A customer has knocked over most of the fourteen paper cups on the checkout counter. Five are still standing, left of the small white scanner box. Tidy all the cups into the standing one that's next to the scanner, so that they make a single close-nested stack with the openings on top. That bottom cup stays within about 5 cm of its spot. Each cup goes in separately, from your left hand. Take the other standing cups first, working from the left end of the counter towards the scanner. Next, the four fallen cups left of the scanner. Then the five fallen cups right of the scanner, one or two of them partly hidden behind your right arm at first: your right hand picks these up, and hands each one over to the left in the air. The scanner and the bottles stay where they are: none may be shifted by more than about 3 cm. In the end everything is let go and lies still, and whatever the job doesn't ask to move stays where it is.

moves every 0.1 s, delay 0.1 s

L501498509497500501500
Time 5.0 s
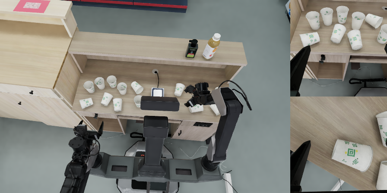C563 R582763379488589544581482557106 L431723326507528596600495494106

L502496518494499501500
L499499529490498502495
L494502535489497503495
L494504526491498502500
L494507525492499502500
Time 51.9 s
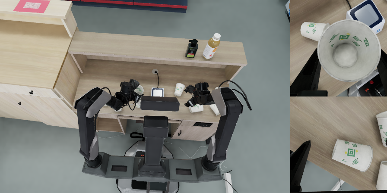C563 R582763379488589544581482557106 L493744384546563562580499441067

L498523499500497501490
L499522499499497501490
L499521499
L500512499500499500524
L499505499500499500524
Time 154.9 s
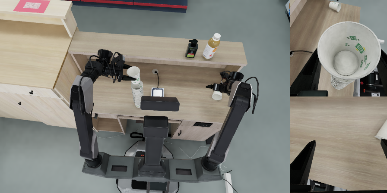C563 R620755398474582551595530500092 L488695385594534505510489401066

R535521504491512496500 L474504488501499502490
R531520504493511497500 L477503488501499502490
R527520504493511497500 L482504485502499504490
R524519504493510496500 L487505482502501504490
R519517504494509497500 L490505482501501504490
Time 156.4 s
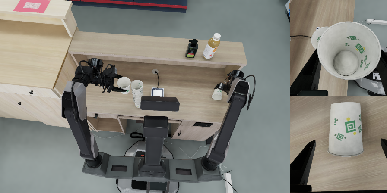C563 R642773402502595532590513459092 L476699369588547504505499400066

R499502501
hold
hold
hold
hold
hold
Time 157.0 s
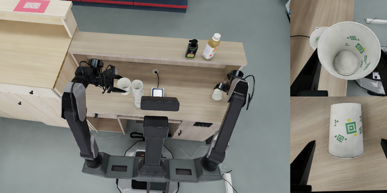C563 R642773402502595532590512459092 L476699369588547504505499400066

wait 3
R500510504 L510498510500499500490
R500520509 L520497521501497500490
R500525509 L527496526502496499490
R500525507 L529498526502496499490
R501519506 L525499521502497499490
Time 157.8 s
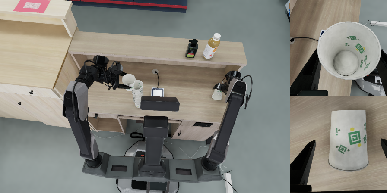C563 R642780405502595531590512459092 L484699376588547509511499401066

R501518507500500500492 L520500515502500499490
R501519507501500500492 L517502513501503499490
R500513504501500500484 L511505510
R500507500500500500484 L506509506
R500502500500500500484 L502511502
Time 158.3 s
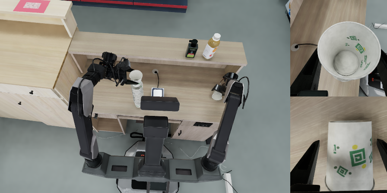C563 R642787407501595531590512459076 L492700382588546509510500401066

R500499502500500500484 L501513501500499500490
R500499501500500500484 L500516499499498500490
R500499501501500500484 L500517499499497500490
R500500500500500500484 L500517499500497500490
R500500500500500500492 L500517499500497500490
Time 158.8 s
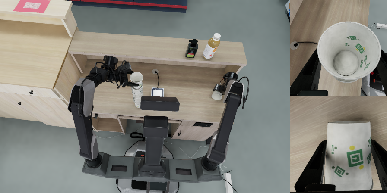C563 R643787407502595532590512459059 L493707383588546512513501401066

R500491500500500501492 L500518499
R500482500500501502492 L499518499499498500490
R491476497498502507490 L499518499499497500490
R481471496497503511490 L499518499499497501490
R474474493496503511490 L499511499499498501524
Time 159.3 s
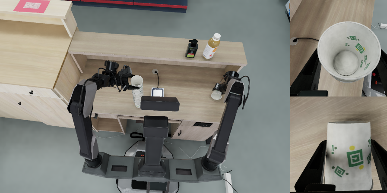C563 R639782406495596528588517456059 L493715383587546516518501402066

R471477493496502509490 L500504500499499500524
R469481493497501508490 L500501500500500500517
R468482493497500508490
R467482491496501508490
R469484491496501508490
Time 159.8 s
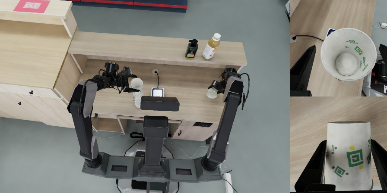C563 R625773403481596523583528451059 L492717383587547517519500402090

R468483490496500508490
R467483489495501508490
R469484490496501507490
R468484490496500508490
R467483489496500508490
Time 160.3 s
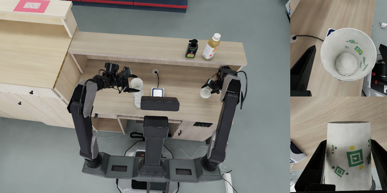C563 R610765399469594516577535447059 L492717383587547517519500402090

R469485490496500507490
R468484489496500508490 L493492498
R467483488495501508490 L486485497
R469484489496501507490 L482480498
R468483490496500508490 L489479498505497498505
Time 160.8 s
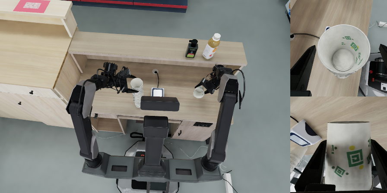C563 R594758395457590510571541442059 L490715381587547515518499402090

R468483488496500508490 L496481496509496498505
R470484489496500507490 L499485493509496499500
R469483489496500507490 L512491492510496499500
R468482489495501508490 L524495493511496499500
R470483489496500508490 L528498491509498498500
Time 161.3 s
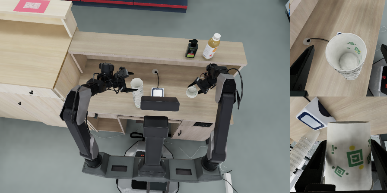C563 R579751390446584505564545438059 L490708380586542529526514404094

R470483489496500508490 L532500491509499498507
R469482488495501508490 L536503491510498498507
R470482488496500507490 L536503490509498498500
R471482489496499507490 L536507488508498498500
R471482489496500508490 L537508489509498498500
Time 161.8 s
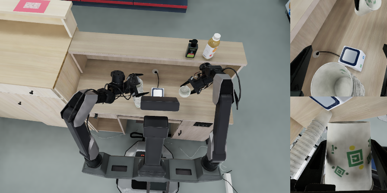C563 R564743386435576500557548433059 L505707377585533542532530410101

R470482489495500508490 L539510487509498498500
R470481490496500508490 L538512487509498498500
R472482491496500508490 L537513487508498498500
R475483492497500507490 L533514488507498498500
R483488494499499504490 L523510491505499499500
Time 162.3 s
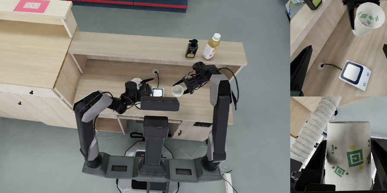C563 R550734382426567494549549428059 L522711372583521552540543419101

R488491495499499503490 L518510493504500499500
R490492496499500503490 L515509495504499499500
R491493497499500503490 L513508495504499499500
R492493498500500503490 L512510495502499500500
R494495498 L509507497502499499500
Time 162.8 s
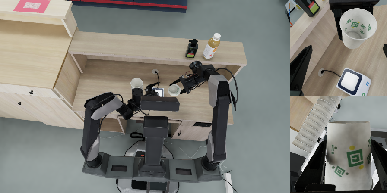C563 R544731380423563493547550427059 L530715369582516555542548423101

R495496498500500502490 L508505497
R496496498 L507505498502499500500
R496497498499500502490 L507505498
R495496498 L507504497502499499500
R496497499 L506503498
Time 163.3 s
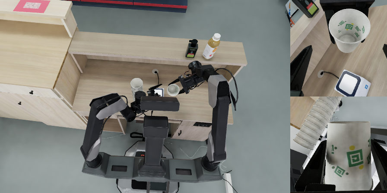C563 R542729380421561492546550426059 L533718368581513557544550425101

R498498500 L504502499
hold
hold
hold
hold
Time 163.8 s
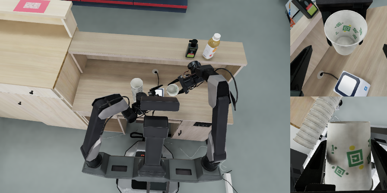C563 R542729379421561492546550426059 L534719367581512557544550426101

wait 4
L507502507
L515503514499498499500
L520504518
L521505518498498499500
L519503516499499499492
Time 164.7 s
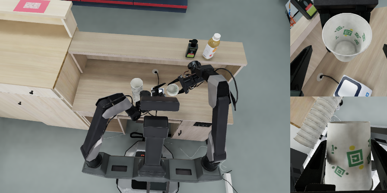C563 R541729380421560492546550427059 L540720372580512559546550426101

L517502514500500500492
L510501508500500500484
L503500503500500500484
L500500501500500500484
L500499501500500500484
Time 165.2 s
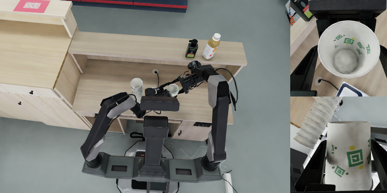C563 R541729380421560492546550427059 L545721375580513559547549426078

L500500501500500500484
L500499501500500500484
L500499501500500499484
L500499501500500499492
L500500500500500500492
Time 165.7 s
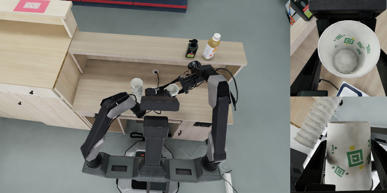C563 R541729380421560492546550427059 L545721375580513559547549426066

R500500500500500501524 L500500500500500500492
R500500500500500501524
R500500500500500500517
hold
hold
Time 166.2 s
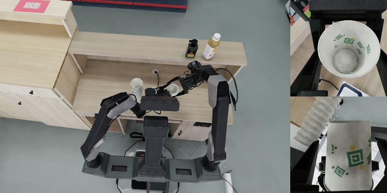C563 R541729379420560492545551427081 L545721375580513559547549427066

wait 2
R506496501
R512491501
R518487504 L492499500499500500490
R520486505 L483499499
R519488506502502499500 L476488500496500500490
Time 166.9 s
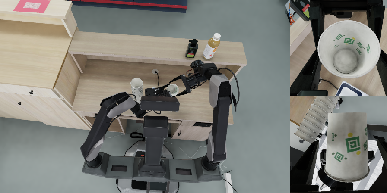C563 R546725379420560491546551427082 L544721375580513559546549426066

R518491506503502497500 L471477502495500499490
R516492505503502497500 L473471502496500498490
R516494507505503497500 L472473501496499499490
R517498509506503496500 L471476499495499500490
R518498510506503496500 L470475498495500500490
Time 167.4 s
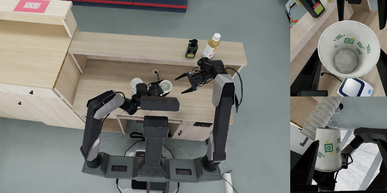C563 R553721381423563497546553428082 L532711375580517557546542422066

R512500506503502497500 L480481500
R512502508504502497500 L478482500497499499490
R515502510506503497500 L474485497495500500490
R520503513506504496500 L467479498495499499490
R514502507503502497500 L477481500
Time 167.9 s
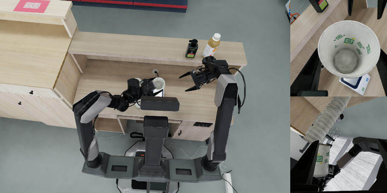C563 R560721385426567505546556431082 L521702374581521555546536419066

R513503508503502498500 L477486499497499500490
R515504511505502497500 L472489496494500501490
R520506514505503496500 L465482497495499499490
R513504509503502497500 L476483499
R513505509503502497500 L474491499497498500490
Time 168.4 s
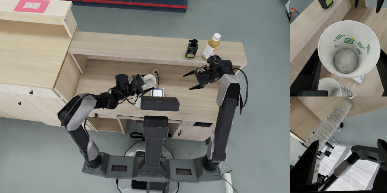C563 R567723389430570512547558433082 L509694373581524554547530417066

R515506512504502497500 L469496497494499501490
R519507514505503497500 L460492497494498500490
R520507515505503496500 L458491497494497499490
R519507513505503496500 L458498497493497500490
R519507513505503497500 L459501497493497501490
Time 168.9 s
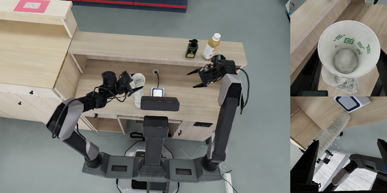C563 R574725394434573519548560436082 L493692372580530552547521414066

R513505508503502498500 L474500499496497501490
R512506507501502498500 L476504498495496501490
R511506507502502498500 L475508495493497501490
R512506508502502497500 L473510496492496501490
R511504507502501498500 L477506496494497501490
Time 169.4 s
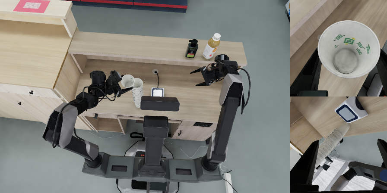C563 R580727398438574525548562437082 L480694371578536551550513414066

R507503504 L484505498495498501490
R507503504501501499500 L493507499495497501490
R507503504 L499509499495497501490
R507502504501501499500 L501510499495498501490
R506503504501501499500 L502509498495499501490
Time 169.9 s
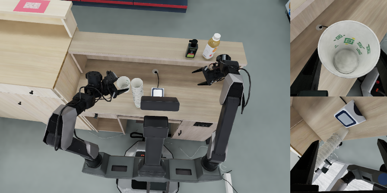C563 R583728400439575527548562438082 L475697370575542551554507416066

R505503503501501499500 L501509499495499501490
R506503503 L502509499495499501490
R506503503501501499500 L502509499495499501490
R505503502 L502507498496499501490
R503502501 L500504499
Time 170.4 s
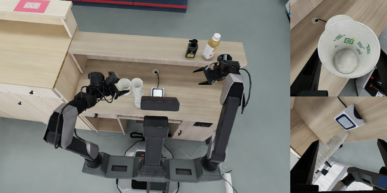C563 R584728401440575529548563439082 L476701370573547549555502417066

R503502500
R503501501
R503501501
R502501500
R502501500
R502501500
R502501500
R502502500
R502501501
R502501500
R502501500
R502501500
R502501500
R502501500
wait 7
L506489506
L512477511
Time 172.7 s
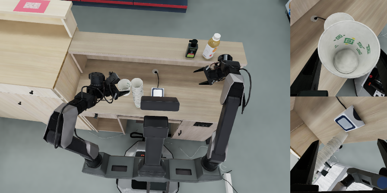C563 R585728402441575530548563439082 L476702370572549549556500417066

L521475519502501499490
L526481523
L524490521
L523498520500505500490
L524501522500508500490
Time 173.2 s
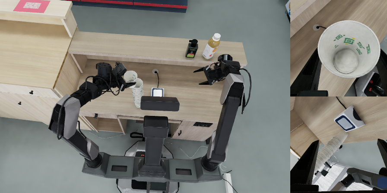C563 R585728402441575530548563439082 L485693378573548549555501416066

L518510517499506500490
L511516510
L505518503500500501490
L502519500
L501522498500498500490
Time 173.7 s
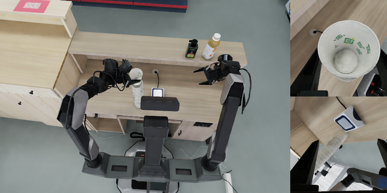C563 R585728401441575530548563439082 L492698384576548545551501414066

L500522498
L500523498499498500490
L500522499499498501490
L500522499499498501490
L501521499500498500490
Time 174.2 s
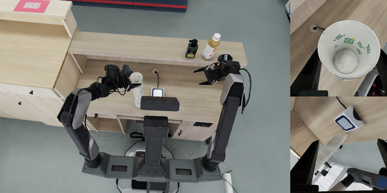C563 R585728401441575530548563439082 L491707384574548548554501416066

L501514499500499500524
L501507499499500501524
L501501500500500500517
hold
hold
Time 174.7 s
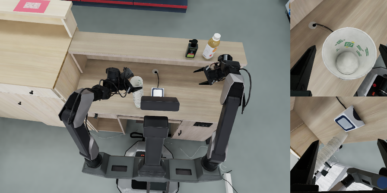C563 R585728401441575530548563439082 L491712384573548548555500416089

hold
hold
L492490493
L483479487
L473475483
L468478484
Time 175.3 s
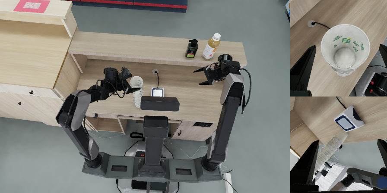C563 R585728401441575530548563439082 L488708380574549547554499416089

L468484485
L467495484
L467502485
L470505487
L475504490
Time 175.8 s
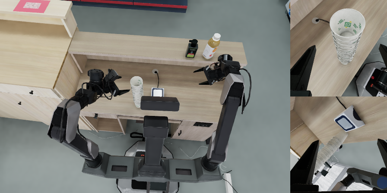C563 R585728401441575530548563439082 L474703374574547548554500416089

L485503494
L488504495
L488504494
L488504494
L489503495
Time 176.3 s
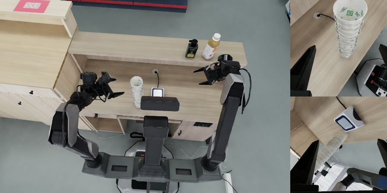C563 R585728401441575530548563439082 L467704371574547548554501416089

L491503495
L492503496
L492503496
L492503496
L494503497
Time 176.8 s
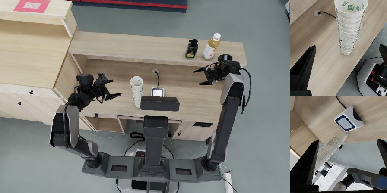C563 R585728401441575530548563439082 L463705369574547548555501416089

L497502498
L498501499
hold
hold
hold
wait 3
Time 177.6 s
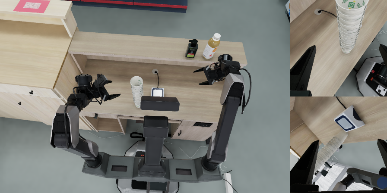C563 R585728401441575530548563439082 L462706369573548548555500416089

hold
hold
hold
hold
hold
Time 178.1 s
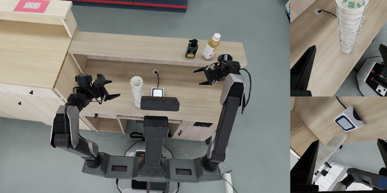C563 R585728401441575530548563439082 L462706369573548548555500416089

hold
hold
hold
hold
hold
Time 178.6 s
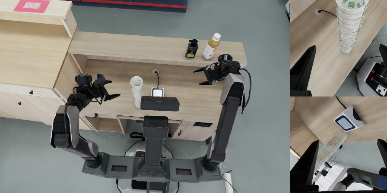C563 R585728401441575530548563439082 L462706369573548548555500416089

done
